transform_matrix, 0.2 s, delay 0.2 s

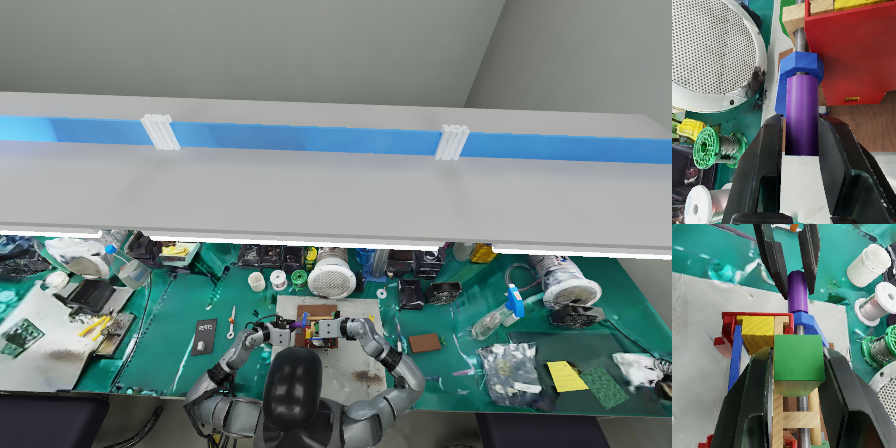R 263 -4 184, 14 81 -57, 94 8 34, 21. L 280 87 137, 49 -68 -55, -79 -8 -61, 18. Camera -48 -66 1090, 64 3 -76, 7 -100 2
right matrix: -0.320 0.937 0.139 0.263 0.579 0.077 0.811 -0.004 0.750 0.340 -0.568 0.184; gripper: 0.021
left matrix: -0.373 -0.786 0.492 0.280 -0.732 -0.077 -0.677 0.087 0.570 -0.613 -0.547 0.137; gripper: 0.018

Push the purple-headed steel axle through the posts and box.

right matrix: -0.321 0.937 0.135 0.263 0.570 0.077 0.818 -0.003 0.756 0.340 -0.559 0.183; gripper: 0.000
left matrix: -0.444 -0.710 0.547 0.280 -0.729 -0.068 -0.681 0.084 0.520 -0.701 -0.487 0.138; gripper: 0.000
